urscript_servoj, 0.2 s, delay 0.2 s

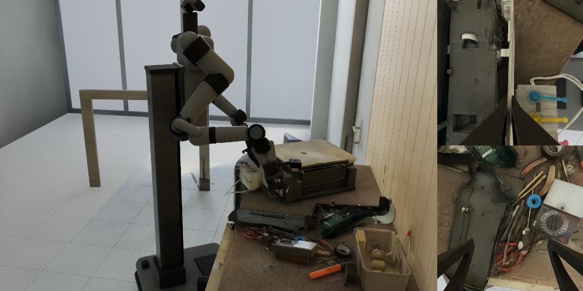R joints 48 21 49 -135 22 71 -20, 239 -446 191, 37 -14 -92, -37 -93 0, 89. L joints -15 32 -69 -94 -8 27 -20, 344 -37 126, 13 -51 -85, -99 -5 -12, 5. Torso joints 720. Base. Camera -482 -1721 906, 32 88 -34, 94 -35 0
servoj([0.8375, 0.3695, 0.8511, -2.3586, 0.3754, 1.2475, -0.3425]) # right
rq_move(3) # right
servoj([-0.2588, 0.5650, -1.1997, -1.6458, -0.1432, 0.4660, -0.3561]) # left
rq_move(242) # left
set_torso([0.720])
set_base([0.000, 0.000, 0.0000])

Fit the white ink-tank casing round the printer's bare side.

servoj([-0.2427, 0.5643, -1.2099, -1.6266, -0.1498, 0.4594, -0.3470]) # left
rq_move(255) # left
set_base([0.000, 0.000, 0.0004])
